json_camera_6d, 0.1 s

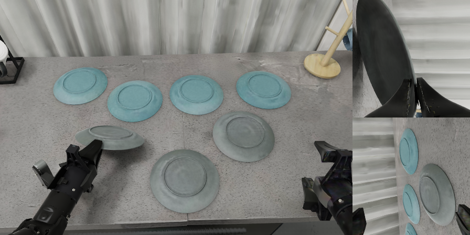R 299 103 560, 2 -46 89, 1 89 46, 98. L -190 70 634, 28 -68 68, 2 -70 -71, 3. Camera 657, 0 -62 -78
{"right": {"position": [0.299, 0.103, 0.560], "rotation": [1.000, 0.002, -0.023, 0.009, 0.887, 0.462], "gripper": 0.098}, "left": {"position": [-0.190, 0.070, 0.634], "rotation": [-0.960, -0.215, 0.178, 0.025, -0.701, -0.713], "gripper": 0.003}}

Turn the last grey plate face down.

{"right": {"position": [0.299, 0.103, 0.561], "rotation": [1.000, 0.002, -0.023, 0.009, 0.887, 0.461], "gripper": 0.098}, "left": {"position": [-0.190, 0.064, 0.630], "rotation": [-0.959, -0.220, 0.177, 0.022, -0.683, -0.730], "gripper": 0.000}}
